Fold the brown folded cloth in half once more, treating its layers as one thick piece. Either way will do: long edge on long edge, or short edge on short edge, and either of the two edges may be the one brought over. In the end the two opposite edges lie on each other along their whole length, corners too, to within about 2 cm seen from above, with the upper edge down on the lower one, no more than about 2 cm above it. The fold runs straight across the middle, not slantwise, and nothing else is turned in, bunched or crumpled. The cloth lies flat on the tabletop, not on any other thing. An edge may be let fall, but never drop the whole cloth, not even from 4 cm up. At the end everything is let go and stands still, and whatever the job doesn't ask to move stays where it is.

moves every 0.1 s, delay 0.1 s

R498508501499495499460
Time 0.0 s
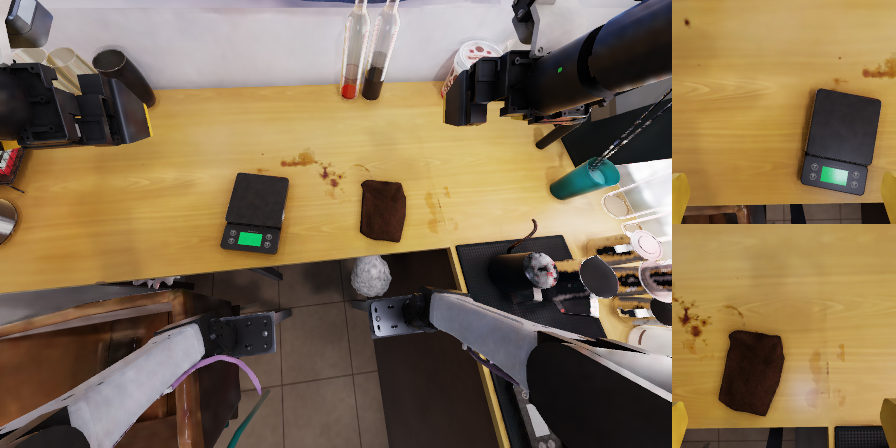C571 R557562314494588546600501510093 L432560300496587549599499510093

R497515503497491498460
R495526505495484496477
R493531508495478495500
R491536511495474495500
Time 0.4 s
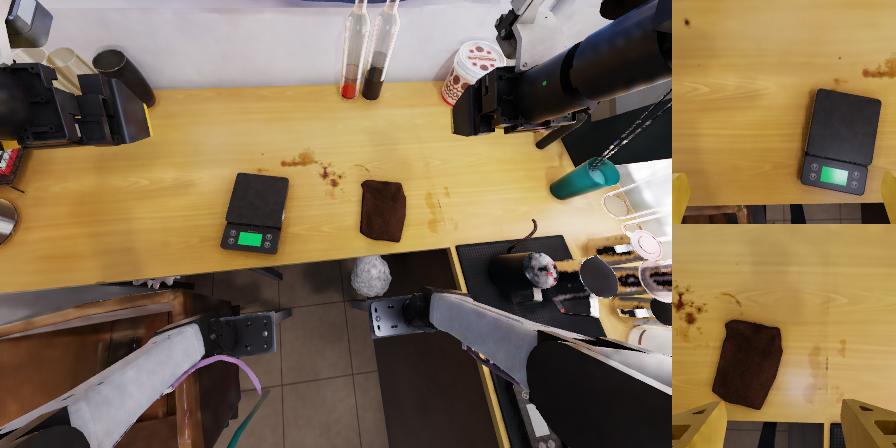C571 R557569314494592540598499519052 L432560300496587549599499510093

R489537512495472496500
R487536513495471496500
R486536513496470496500
R485536512495470496500
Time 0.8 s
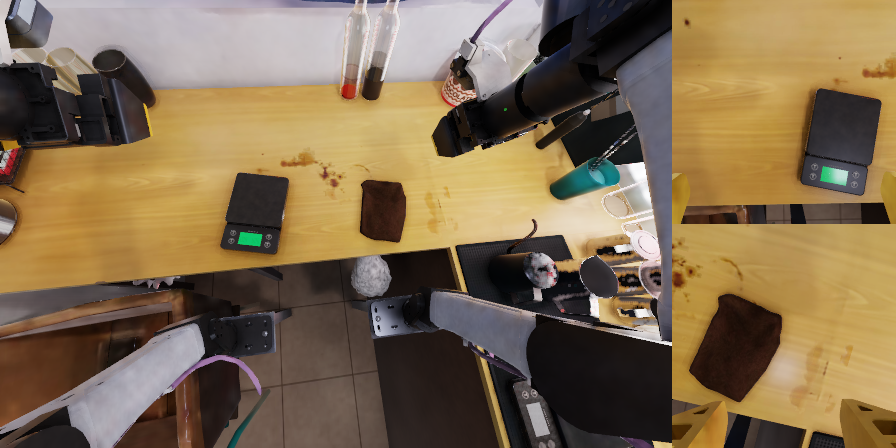C571 R555582316490595529590497543052 L432560300496587549599499510093

R486537511495470496500
R487537511495470496500
R487538510494470497500
R488539509494470496500
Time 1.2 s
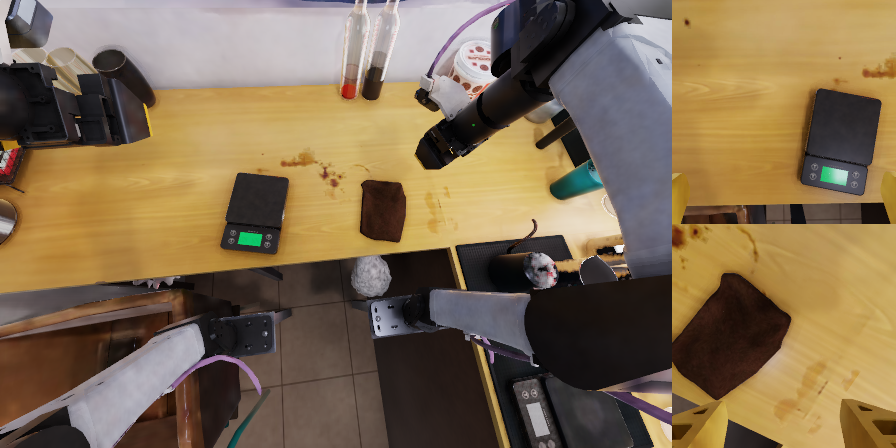C571 R552594318488598518576497565052 L432560300496587549599499510093

R488539508494470496500
R489540507493470496500
R491539507493471495500
R492540506493471494500
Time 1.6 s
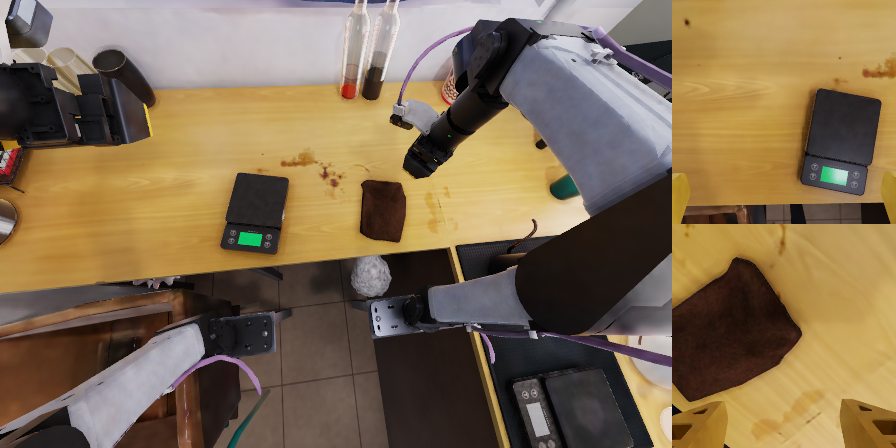C571 R549607321487599507555501584052 L432560300496587549599499510093

R493541504492471493500
R494539503492473493500
R496535503493476494500
R497528501494479495500
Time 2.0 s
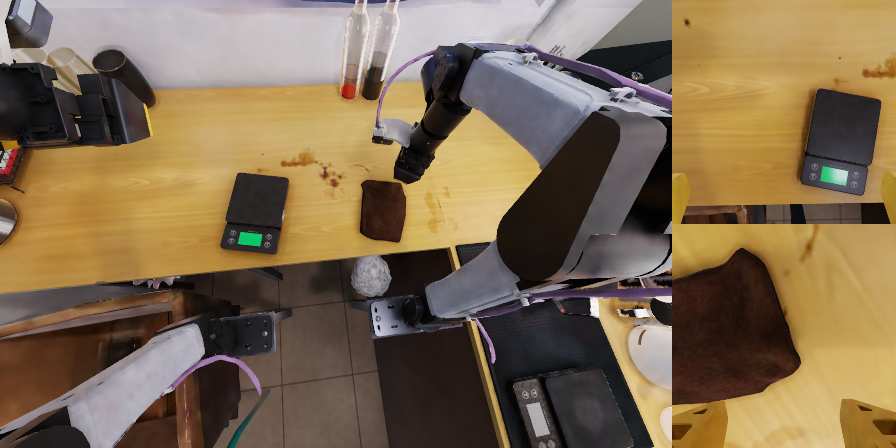C571 R546619324492600499533504594052 L432560300496587549599499510093

R499518499495485496500
R499515497495487496500
R499514497495488496500
R498514497495489497500
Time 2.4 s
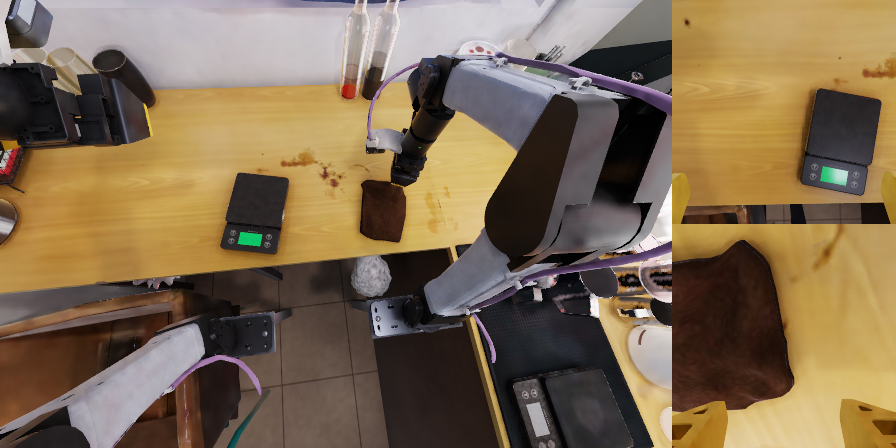C571 R546623325495600496521505598052 L432560300496587549599499510093

R498514497495490497500
R499512497495491497500
R499511497495491497500
R499511497495492497500
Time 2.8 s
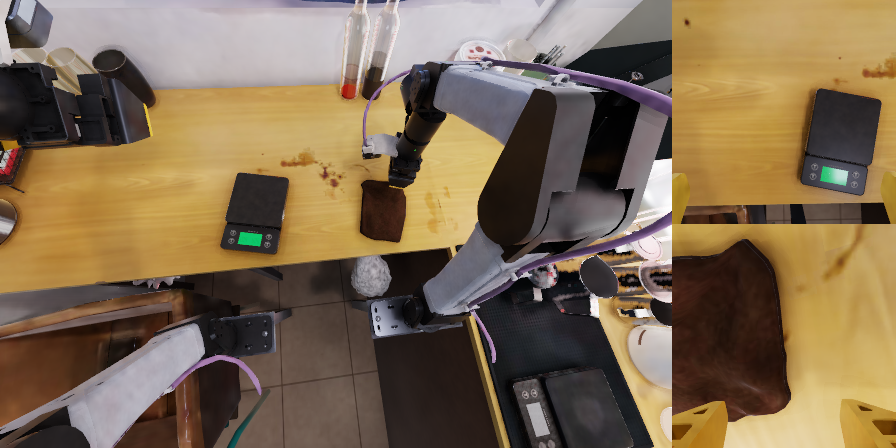C571 R545627325496600493514507599052 L432560300496587549599499510093

R498509497495492497500
R499506497496494498500
R499503498497495498500
R500501498497497499500
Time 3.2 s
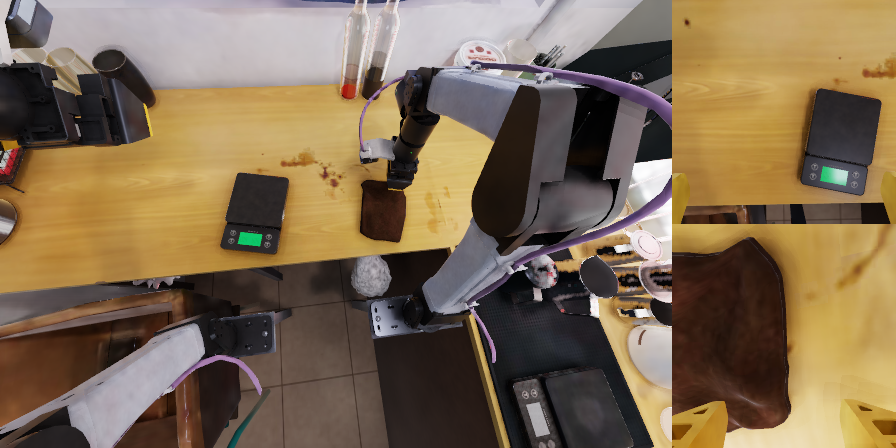C571 R545629325498600492510509599052 L432560300496587549599499510093

R500501497497497499500
R500501497497497499500
R500501497497498499500
R500501497497498499500
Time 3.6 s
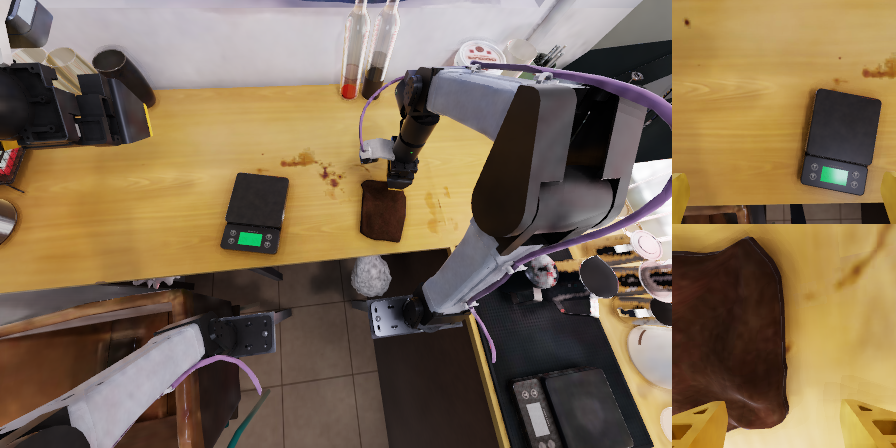C571 R545629325498600492509508599052 L432560300496587549599499510093

R500501497497498499500
R500501497497498499500
R500501496497498498500
R500501496497498498500
R500500496497498499500
R500500496497498499500
R500500496497498499500
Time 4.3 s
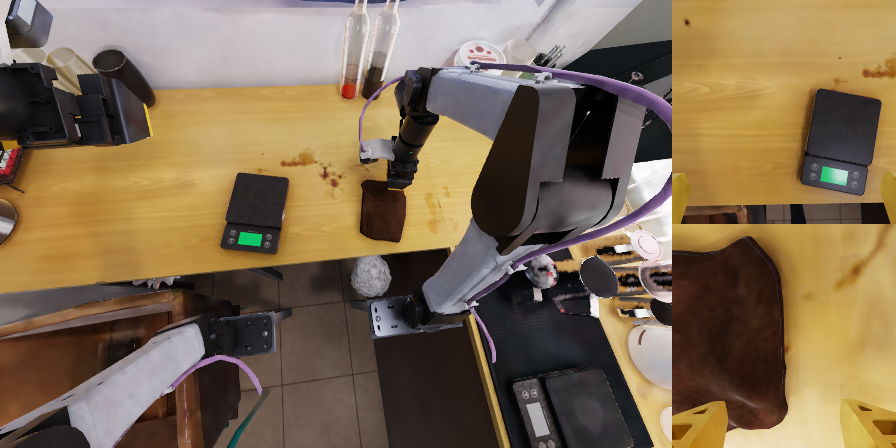C571 R545630326498600492508508599052 L432560300496587549599499510093

R500500496497499499500
R500500496497499499500
R500500496497499499500
R500500497497499499500
R500500496497499499500
R500500496497499499500
R500499496497499499500
R500499496497499499500
R500499496497499499500
R500499495497499499500
R500499495497499499500
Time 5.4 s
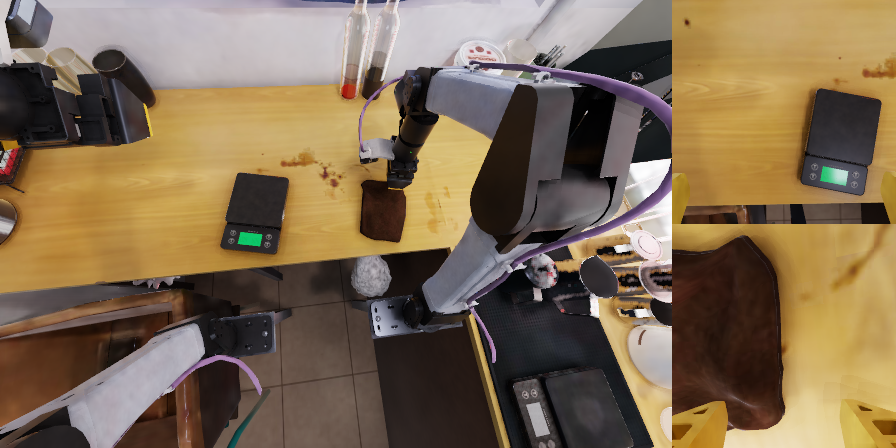C571 R545630326499600492508508599052 L432560300496587549599499510093

R500500494497499500500
R500500494497499500500
R500500494497499500500
R500502493495499500500
R500505491494498500500
R500507490493498500500
R500505490494498500500
R500505491494499500500
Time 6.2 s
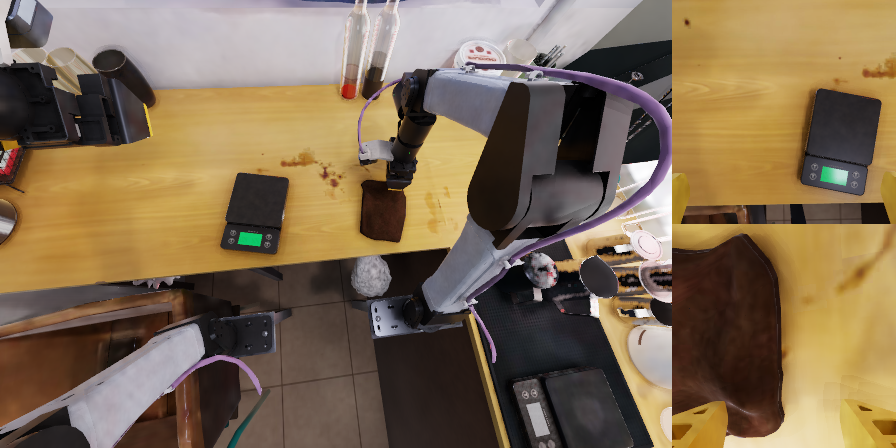C571 R545632326499599489507511599052 L432560300496587549599499510093

R500505491494499500500
R500505492494500499500
R500506492494500500500
R500507492493500500500
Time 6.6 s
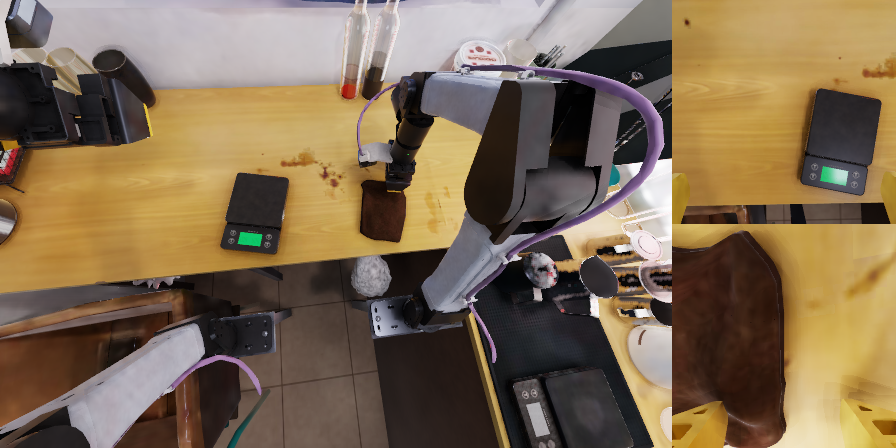C571 R545633325499599487506513599052 L432560300496587549599499510093

R500506492494500500500
R500508491493500500500
R500500500500500500500
hold
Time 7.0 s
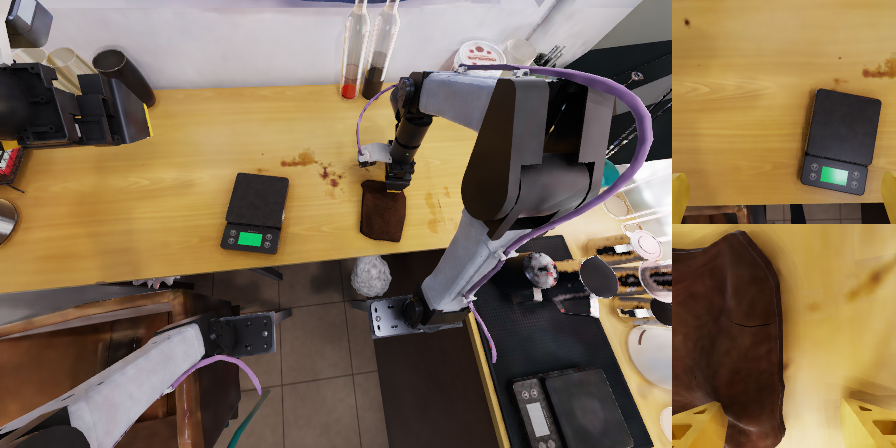C571 R545634325499599486506514599052 L432560300496587549599499510093

hold
hold
R500500500500500500460
R500500500500500500460
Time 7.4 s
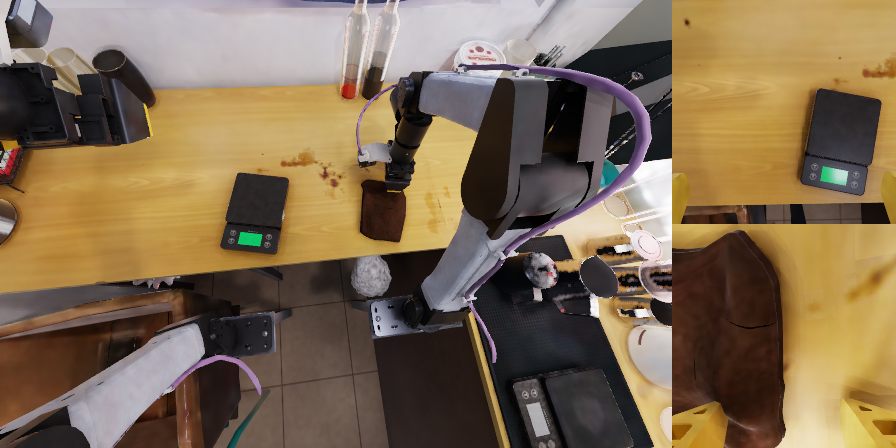C571 R545634325499599485506515599034 L432560300496587549599499510093

R500500501501500500465
R500502500501500500485
R500502499500500500491
R500502499500500500492
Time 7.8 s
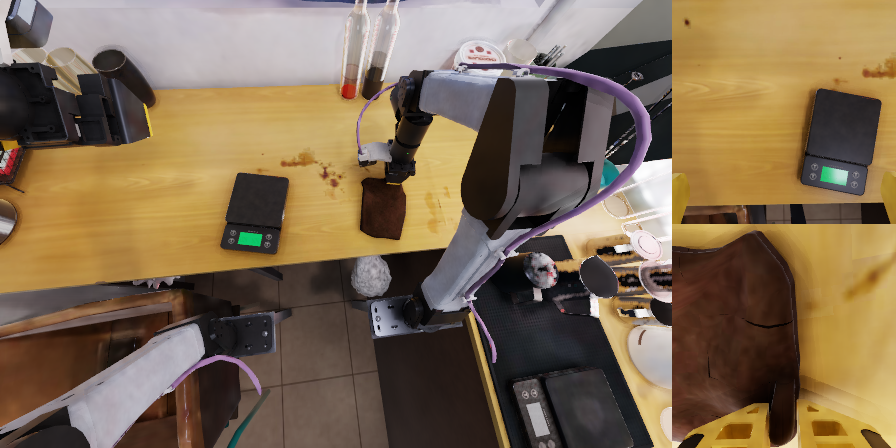C571 R545633326499599486506514599009 L432560300496587549599499510093

R500502499500500500492
R500496500
R500490502502500500492
R500477502505500500492
R500464503508500500492
R500451496514500499492
R499441489518500499492
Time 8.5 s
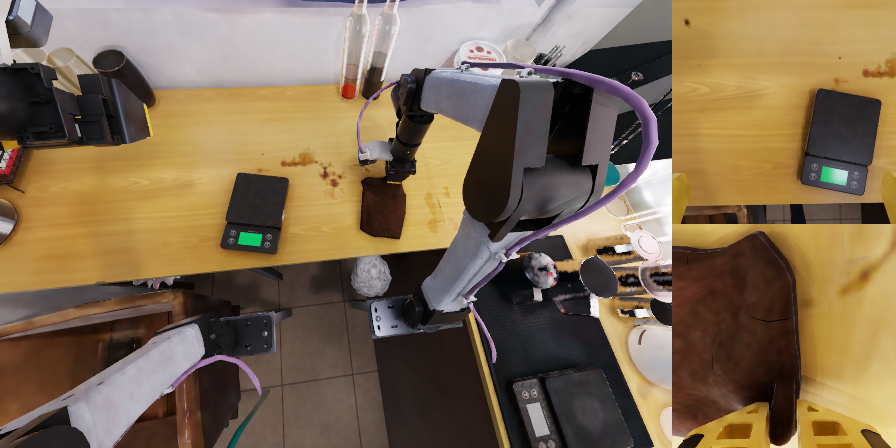C571 R545629327499600491506509599009 L432560300496587549599499510093

R498444470519500499492
R498454459519501499492
R499471455518502499492
R498481460518503499492
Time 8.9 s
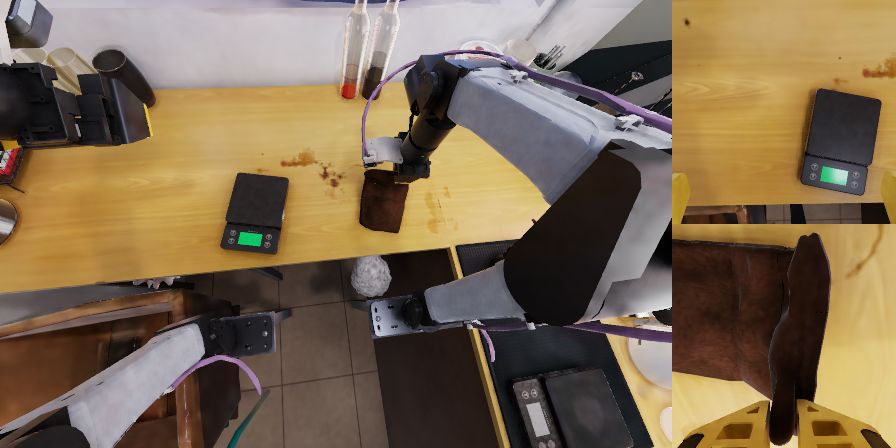C571 R544614314500600509503491600009 L432560300496587549599499510093

R499488470516503499492
R499495472516504500492
R499500471517504500492
R499502473516504500492
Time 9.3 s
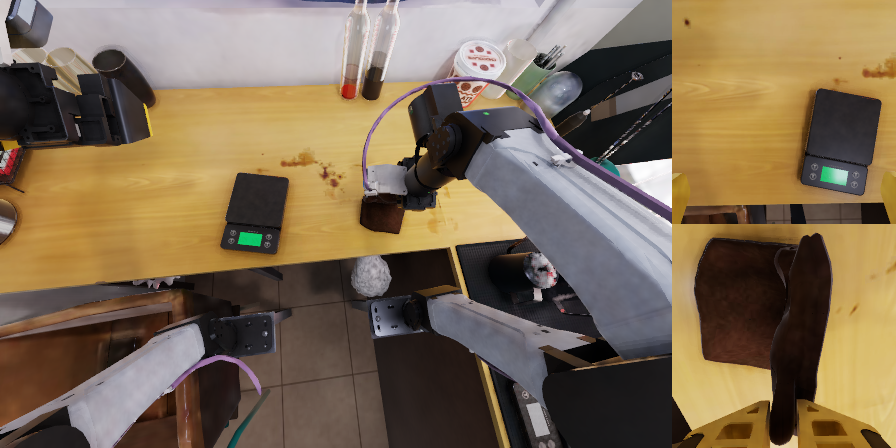C571 R543613300501598520502480598009 L432560300496587549599499510093

R498506475516504500492
R498511478516505501492
R499513481514505501492
R500514487513505502492
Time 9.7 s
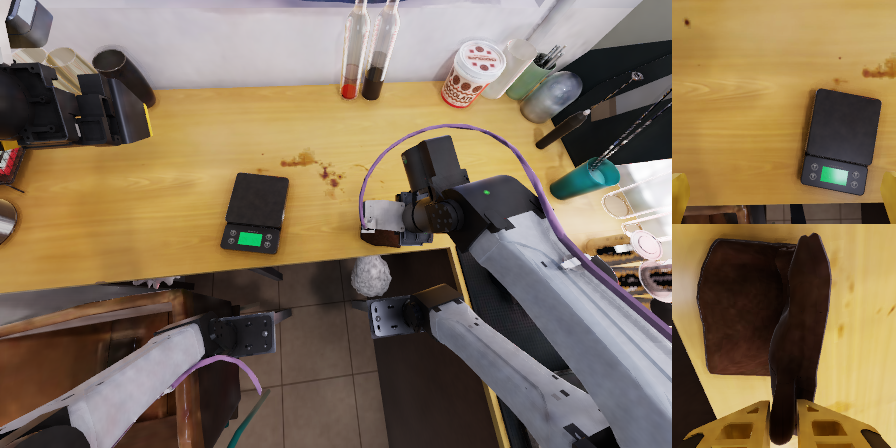C571 R543618288502595530500470595009 L432560300496587549599499510093

R499513494512506502492
R499515496511505502492
R499509501510505502492
R499506505509505503492
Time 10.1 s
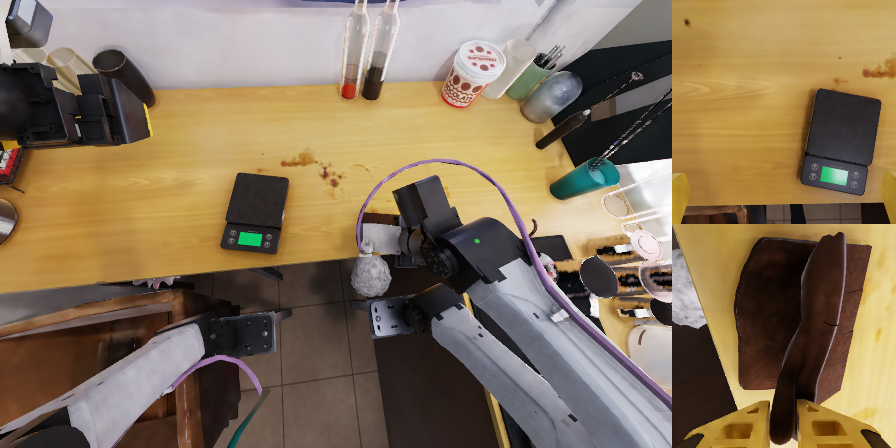C571 R543624282502594534500466594009 L432560300496587549599499510093

R499505507509505503492
R498507507508505502492
R498506506508504502492
R498505506507504502492
